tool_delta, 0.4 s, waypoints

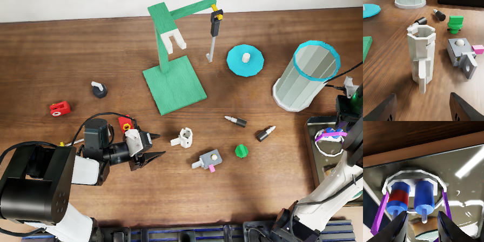R 452 815 298, -4 96 -27, 99 -1 -17, 28. L -75 825 248, 89 34 29, 31 0 -95, 49. Camera 890, -1 93 36, 100 1 0

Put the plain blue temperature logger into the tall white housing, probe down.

R500500503501499501496 L500500500500500500501
